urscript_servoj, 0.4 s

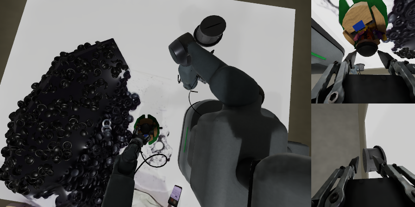R joints -21 49 -121 76 -23 -18 -82, -79 -636 160, -46 -88 -16, 1 18 -98, 44. L joints -38 -66 114 -107 118 -7 -15, 301 -28 257, -15 -48 -86, 95 -30 0, 62. Camera 246 -89 1187, 2 -12 -99, -99 -16 0
servoj([-0.3605, 0.8481, -2.1204, 1.3248, -0.4029, -0.3055, -1.4290]) # right
rq_move(145) # right
servoj([-0.6565, -1.1570, 1.9877, -1.8644, 2.0618, -0.1158, -0.2691]) # left
rq_move(99) # left

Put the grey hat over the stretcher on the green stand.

servoj([-0.6150, 1.0471, -2.2939, 1.0052, -0.3787, -0.4170, -1.3853]) # right
rq_move(146) # right
rq_move(97) # left
